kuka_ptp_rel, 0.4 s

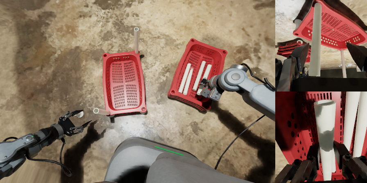R joints -11 54 -54 90 -52 14 -69, 472 -146 153, 24 -6 -97, 23 97 0, 25. L joints 19 34 94 -109 129 35 -17, 102 459 289, 56 -36 -75, 52 86 -2, 69. Camera 156 204 903, 22 6 -97, 26 -97 0

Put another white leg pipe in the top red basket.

R: PTP_REL {A1 0.37, A2 1.91, A3 -2.77, A4 -3.37, A5 -4.52, A6 0.82, A7 -0.29}
R: GRIP(0.0)
L: PTP_REL {A1 -6.68, A2 4.80, A3 5.07, A4 -2.95, A5 3.30, A6 -0.65, A7 0.16}
L: GRIP(69.7)
